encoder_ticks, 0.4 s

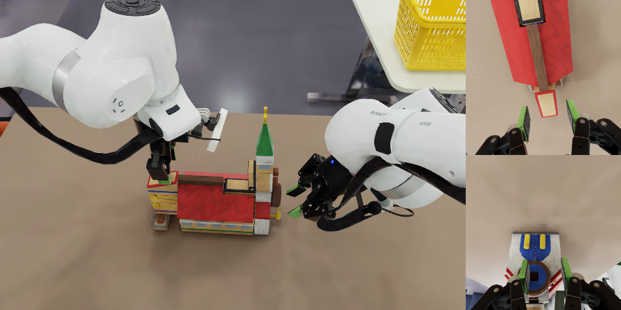R joints 6 -6 16 -142 51 138 72, 435 -142 97, 1 54 -84, -100 -3 -3, 46. L joints -73 -2 40 -118 2 117 58, 456 116 176, 0 0 -100, -100 2 0, 52. Camera 12 -32 778, 62 3 -78, 4 -100 0
2112,1978,2231,435,2631,3622,2866,46,1214,2020,2503,701,2072,3380,2710,52

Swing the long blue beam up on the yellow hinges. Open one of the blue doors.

2115,2000,2238,435,2640,3646,2890,46,1214,2020,2503,700,2072,3381,2709,52
